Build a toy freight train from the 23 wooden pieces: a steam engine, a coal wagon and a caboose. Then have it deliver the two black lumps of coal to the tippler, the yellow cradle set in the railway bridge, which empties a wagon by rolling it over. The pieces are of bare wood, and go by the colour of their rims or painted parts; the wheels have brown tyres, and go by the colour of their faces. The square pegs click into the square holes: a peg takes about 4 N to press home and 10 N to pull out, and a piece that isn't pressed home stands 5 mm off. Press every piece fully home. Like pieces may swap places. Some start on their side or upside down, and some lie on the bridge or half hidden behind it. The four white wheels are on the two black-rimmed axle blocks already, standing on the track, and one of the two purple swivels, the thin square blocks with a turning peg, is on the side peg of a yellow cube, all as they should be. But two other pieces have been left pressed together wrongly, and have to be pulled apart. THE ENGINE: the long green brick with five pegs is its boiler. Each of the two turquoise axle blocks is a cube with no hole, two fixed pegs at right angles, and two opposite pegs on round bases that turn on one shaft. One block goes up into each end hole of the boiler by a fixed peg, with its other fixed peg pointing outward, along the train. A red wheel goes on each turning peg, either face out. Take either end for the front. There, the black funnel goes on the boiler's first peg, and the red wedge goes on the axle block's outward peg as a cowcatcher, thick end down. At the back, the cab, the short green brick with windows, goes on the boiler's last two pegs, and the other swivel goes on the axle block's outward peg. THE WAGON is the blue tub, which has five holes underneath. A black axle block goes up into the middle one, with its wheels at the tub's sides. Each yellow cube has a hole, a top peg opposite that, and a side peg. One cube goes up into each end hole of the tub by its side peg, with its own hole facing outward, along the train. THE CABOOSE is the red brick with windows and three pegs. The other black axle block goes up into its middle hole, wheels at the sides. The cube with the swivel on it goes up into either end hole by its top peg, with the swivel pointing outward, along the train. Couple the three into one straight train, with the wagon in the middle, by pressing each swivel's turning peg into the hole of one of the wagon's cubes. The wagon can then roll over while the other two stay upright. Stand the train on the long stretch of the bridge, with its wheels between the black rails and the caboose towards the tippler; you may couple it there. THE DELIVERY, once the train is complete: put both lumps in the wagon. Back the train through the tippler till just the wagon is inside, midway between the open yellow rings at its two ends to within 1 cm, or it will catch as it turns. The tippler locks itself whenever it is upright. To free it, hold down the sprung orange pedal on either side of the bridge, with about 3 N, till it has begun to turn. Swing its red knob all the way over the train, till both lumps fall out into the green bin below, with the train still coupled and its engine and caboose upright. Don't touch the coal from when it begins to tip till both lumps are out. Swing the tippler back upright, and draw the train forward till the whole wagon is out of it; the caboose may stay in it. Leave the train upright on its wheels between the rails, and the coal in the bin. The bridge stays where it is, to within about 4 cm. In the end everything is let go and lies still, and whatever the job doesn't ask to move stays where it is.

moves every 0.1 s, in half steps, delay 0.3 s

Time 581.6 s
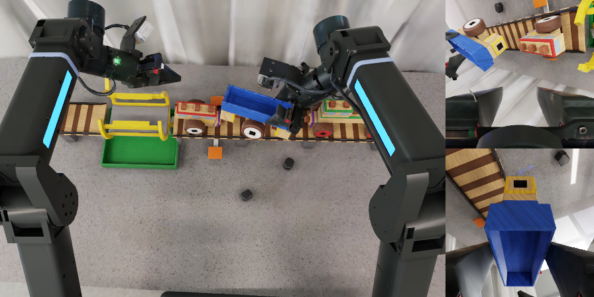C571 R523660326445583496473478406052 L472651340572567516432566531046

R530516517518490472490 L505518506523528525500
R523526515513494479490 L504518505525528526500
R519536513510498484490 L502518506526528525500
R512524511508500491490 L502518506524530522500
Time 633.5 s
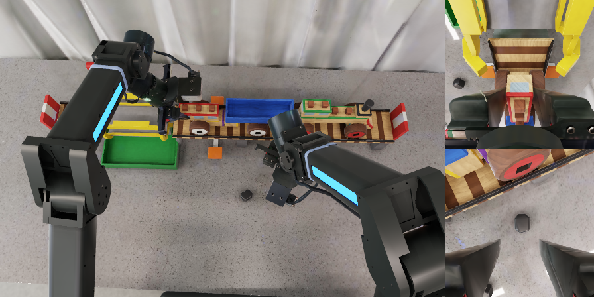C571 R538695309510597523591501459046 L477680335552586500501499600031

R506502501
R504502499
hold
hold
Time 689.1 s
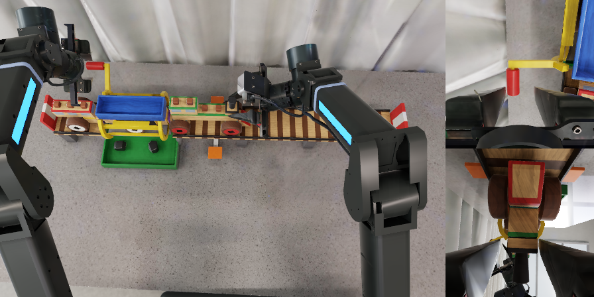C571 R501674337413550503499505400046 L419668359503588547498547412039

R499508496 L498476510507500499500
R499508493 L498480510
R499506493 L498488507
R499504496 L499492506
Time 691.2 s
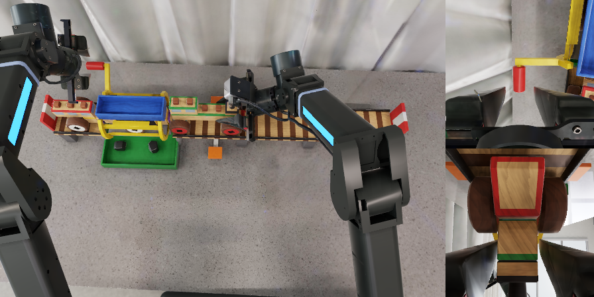C571 R494678336413549501499500400046 L418665359503587549498549413039

R497508505
R502504506
R502504506505502496460
R502504506505502496460
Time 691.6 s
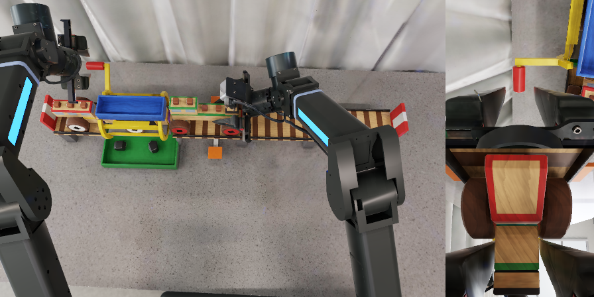C571 R492680336413549501499500400046 L418665359503587549498549413039

R504504505502502496468
R503504503502502496469
R503504503502500496469
R503504503502500496469
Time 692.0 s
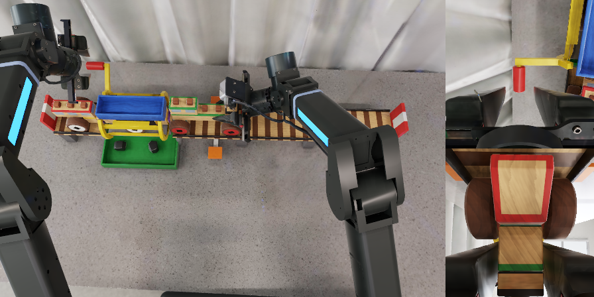C571 R492680336413549501499501400032 L418665359503587549498549413039

R501504502
R501504502
R501504502
hold
hold
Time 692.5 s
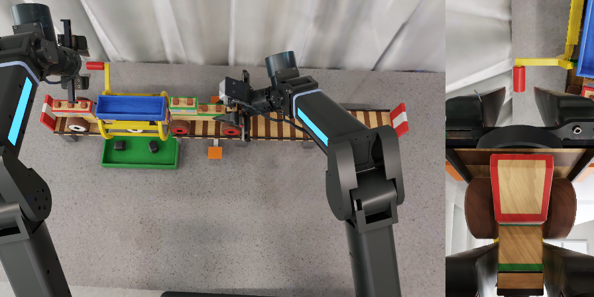C571 R492680336413550501499501400032 L418665359503587549498549413039

R510502500
R518500500
R536502499
R548502499
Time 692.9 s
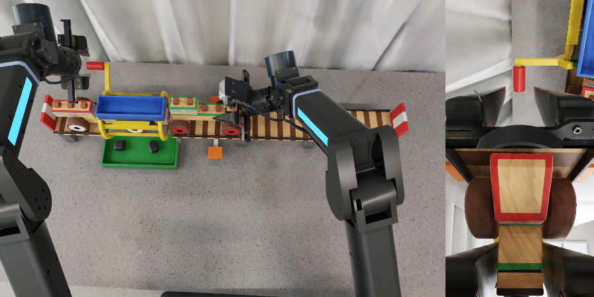C571 R492680337413550501499501400032 L418665359503587549498549413039

R560502497
R563502497
R566502498
R566502498
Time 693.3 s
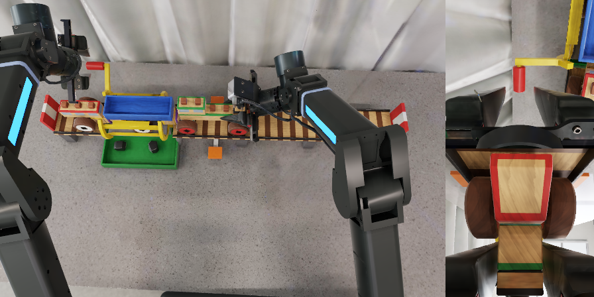C571 R498680337413550501499501400032 L418665359503587549498549413039

R566502498
R564502496
R564502496
R561502496
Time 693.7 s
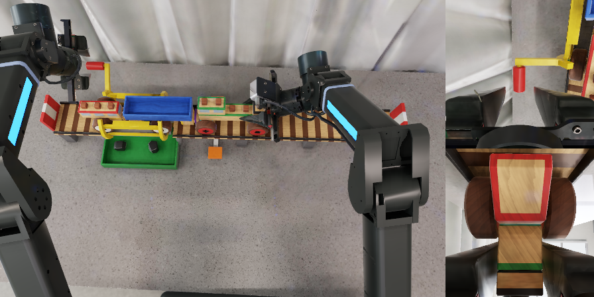C571 R510680336413550501499501400032 L418665359503587549498549413039

R561502496
R561502496
R539500496
R533502496
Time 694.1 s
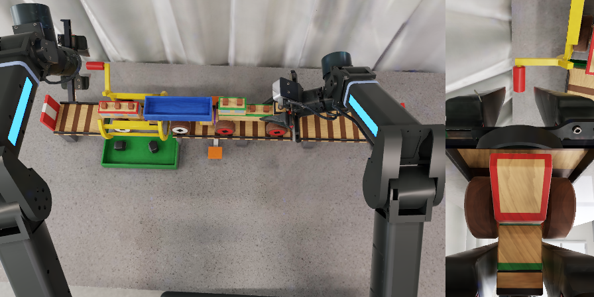C571 R521680336413550502499501400032 L418665359503587549498549413039

R533502496
R536502496
R526502497
R520502496
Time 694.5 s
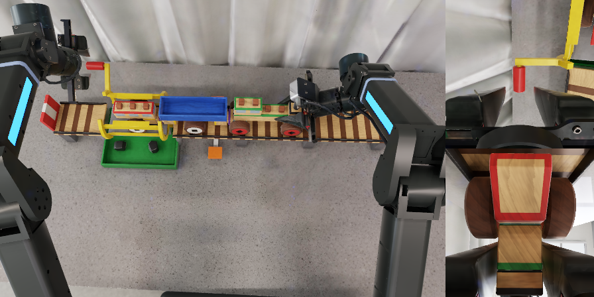C571 R530680336414550502499501400032 L418665359503587549498549413039

R516502497
R517502499
R517502499
R516502497
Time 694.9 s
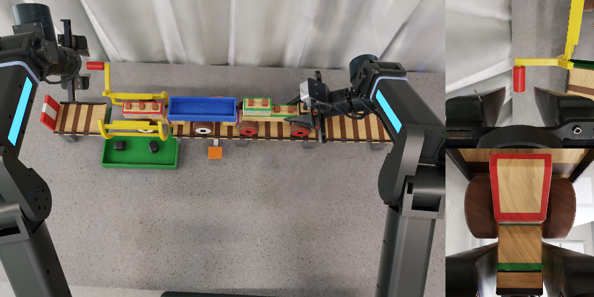C571 R534680336414550502499502400032 L418665359503587549498549413039

R516502497
R514502498
R510502500
R507502499
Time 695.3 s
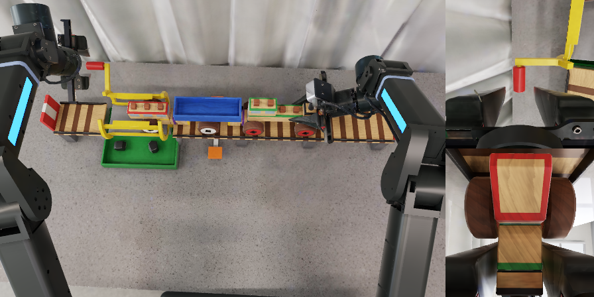C571 R538680336414550502499502400032 L418665359503587549498549413039

hold
hold
hold
hold
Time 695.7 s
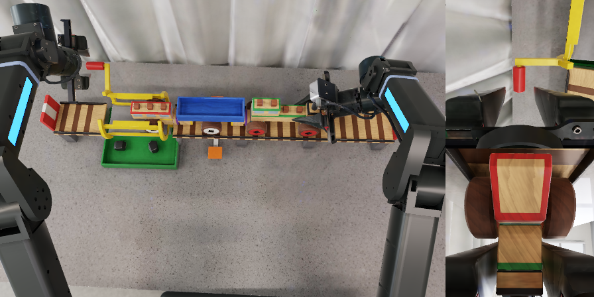C571 R539680336414550502499502400032 L418665359503587549498549413039

R500502500500500500516
R499502498500498500516
R499502498500500500514
R496492498
R514484498 L501484486
R531472500 L500468472
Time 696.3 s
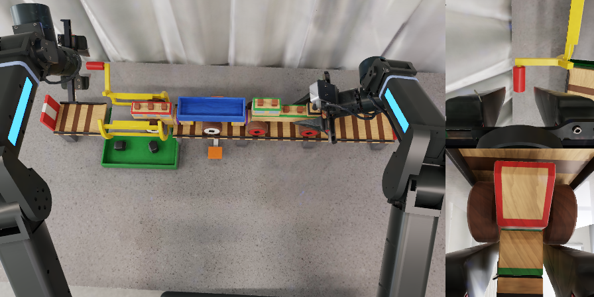C571 R540681336414551502500503400045 L418665359503587549498549413039

R534454500503500503500 L499462470
R529444497505498506500 L497468474
R502430496512496511500 L496482477
R481420495518496516500 L496484480
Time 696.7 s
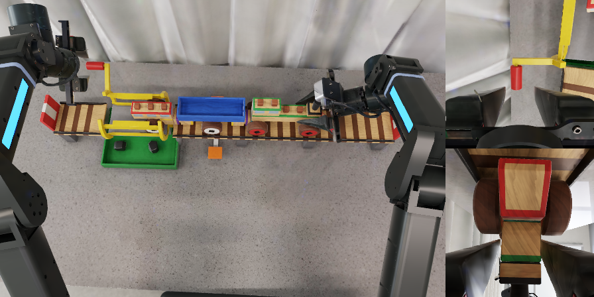C571 R542679336414552502500503400046 L419663357503587549498549413039

R476424499520498515500 L498486486
R473418502523498515500 L497486487
R470416499523498515500 L497486484
R472428497517498514500 L497488487
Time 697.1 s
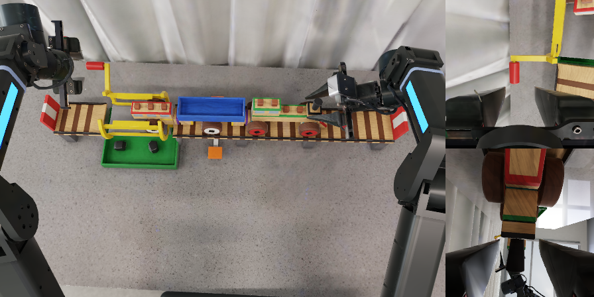C571 R546670335413549503502508400046 L419658352503587549499549413039

R486444483508500509500 L497486484
R500462466498502504500 L499486480
R517480455489504499500 L498482478
R524494457486504496500 L497482481
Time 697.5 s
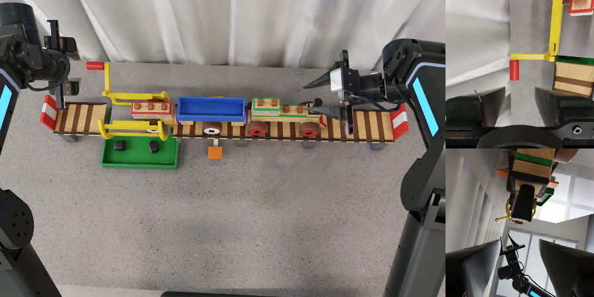C571 R541657335410544507503521402046 L419655350503587550499550413039

R524502460483504496500 L499488483
R514498473489504496500 L498494488
R509492480492502499500 L498492488
R509492482493502498500 L498490486
